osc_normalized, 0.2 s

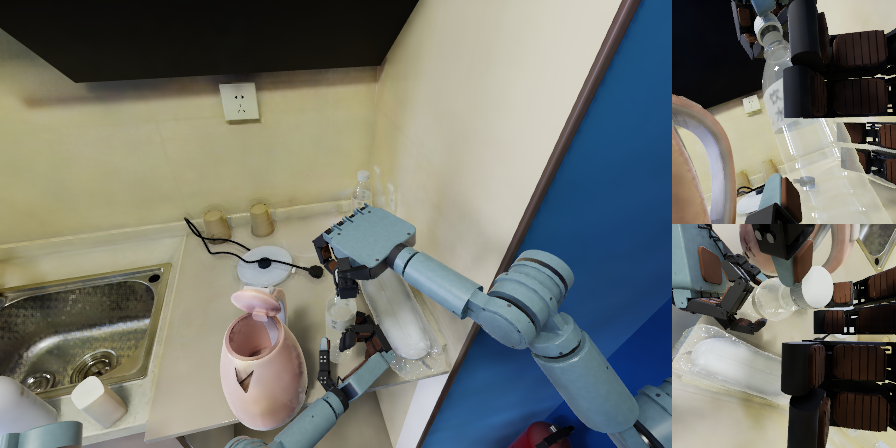R 446 -9 252, 1 0 -100, -96 -28 -1, 22, tips -71 -78 103, -76 -117 113, -48 -113 105, -14 -81 61, 6 -92 53. L 437 -3 92, 76 60 24, 58 -80 17, 53, tips -67 74 106, -85 145 115, -59 151 113, -12 82 60, 8 92 53. Base. Camera 57 1 685, 78 0 -63, 0 -100 0

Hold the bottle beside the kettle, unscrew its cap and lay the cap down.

[0.005, 0.003, 0.051, 0.003, 0.005, -0.002, 0.74, 0.000, 0.000, 0.000, 0.000, 0.000, 0.000, 0.000, 0.000, 0.000, 0.000, 0.000, 0.000, 0.000, 0.000, 0.000, 0.000, 0.000, 0.000, 0.000, 0.000, 0.000, 0.41, 0.000, 0.000, 0.000, 0.000, 0.000, 0.000, 0.000, 0.000, 0.000, 0.000, 0.000, 0.000, 0.000, 0.000, 0.000, 0.000, 0.000, 0.000]
